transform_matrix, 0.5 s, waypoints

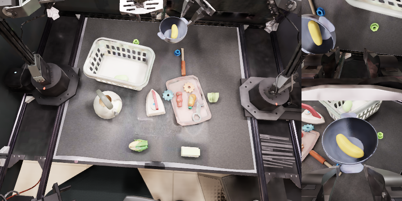R 288 -95 156, -43 54 -72, 78 62 0, 43. L 222 72 216, 31 -15 -94, 0 99 -16, 43. Camera -314 29 772, 34 1 -94, 6 -100 2
right matrix: -0.446 0.785 -0.431 0.288 0.570 0.620 0.540 -0.095 0.691 -0.005 -0.723 0.156; gripper: 0.043
left matrix: -0.949 0.005 0.315 0.222 -0.046 0.987 -0.154 0.072 -0.311 -0.161 -0.937 0.216; gripper: 0.043

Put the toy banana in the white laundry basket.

right gripper: 0.000
left matrix: -0.947 -0.013 0.322 0.234 -0.068 0.985 -0.160 -0.037 -0.315 -0.173 -0.933 0.201
